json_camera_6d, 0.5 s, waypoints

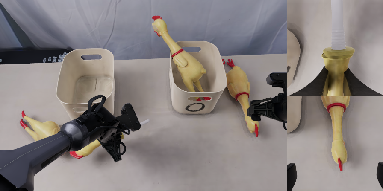R 360 46 683, 0 15 99, 100 0 0, 99. L -102 129 731, -4 33 94, 40 87 -28, 17. Camera 727, 0 -61 -79
{"right": {"position": [0.360, 0.046, 0.683], "rotation": [-0.002, -0.989, 0.149, 1.000, -0.002, 0.001], "gripper": 0.099}, "left": {"position": [-0.102, 0.129, 0.731], "rotation": [0.915, -0.367, 0.169, 0.402, 0.871, -0.283], "gripper": 0.017}}

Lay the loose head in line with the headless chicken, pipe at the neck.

{"right": {"position": [0.360, 0.046, 0.683], "rotation": [-0.002, -0.989, 0.148, 1.000, -0.002, 0.001], "gripper": 0.100}, "left": {"position": [-0.110, 0.164, 0.703], "rotation": [0.562, -0.708, 0.428, 0.807, 0.582, -0.097], "gripper": 0.000}}
